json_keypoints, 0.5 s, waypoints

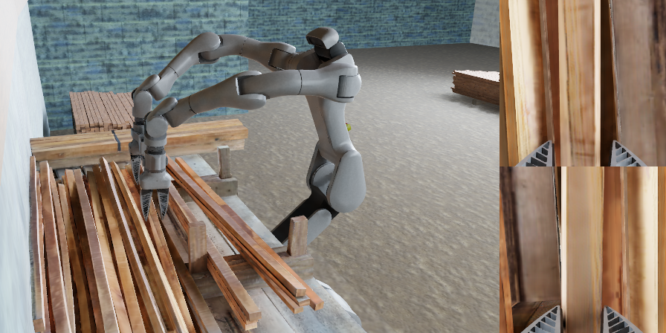R 445 -328 137, 5 -6 -100, 100 -5 5, 32. L 463 -22 121, 6 -7 -100, -100 7 -6, 46. Base. Camera 756 1646 908, -34 -88 -34, -93 36 0
{"right": {"points": [438.5, -321.3, 256.2, 418.9, -326.7, 135.1, 470.3, -329.3, 137.9]}, "left": {"points": [455.6, -13.4, 240.7, 430.1, -19.4, 119.1, 495.6, -23.8, 123.3]}, "base": [0.0, 0.0, 0.000]}

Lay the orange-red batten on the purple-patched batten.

{"right": {"points": [438.2, -321.3, 256.1, 434.2, -327.4, 135.9, 454.1, -328.5, 136.9]}, "left": {"points": [457.2, -13.9, 235.1, 454.2, -21.3, 114.9, 474.8, -22.7, 116.2]}}
